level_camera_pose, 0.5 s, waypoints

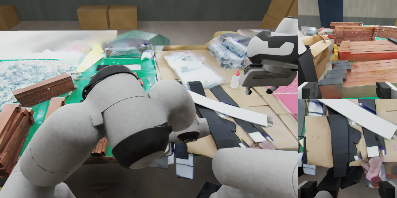R 464 434 565, -1 100 -3, 100 2 7, 78. L 5 687 500, -90 44 5, 5 -3 100, 75. Camera 800, 1 65 76, 100 -1 0
R616609391499600497600502507078 L501672375410544505505497600075

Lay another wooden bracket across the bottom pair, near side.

L505680366403525502500492600078
